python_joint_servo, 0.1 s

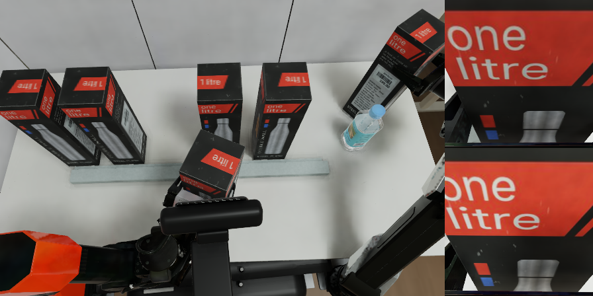R joints -35 114 -75 -39 74 0, 455 -461 230, 79 60 -7, 60 -80 -4, 88. L joints -88 94 -41 -55 62 5, 181 -1 232, 91 -41 -8, -41 -91 -5, 88. Camera -2 -32 790, 41 1 -91, -2 -100 -2
right.servo_j([-0.614, 1.984, -1.309, -0.685, 1.285, -0.001])
right.gripper.move(0.088)
left.servo_j([-1.536, 1.643, -0.709, -0.958, 1.074, 0.085])
left.gripper.move(0.088)

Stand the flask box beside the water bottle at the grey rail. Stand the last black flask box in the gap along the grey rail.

right.servo_j([-0.616, 1.967, -1.316, -0.718, 1.285, 0.021])
right.gripper.move(0.074)
left.servo_j([-1.538, 1.619, -0.724, -0.959, 1.073, 0.081])
left.gripper.move(0.074)
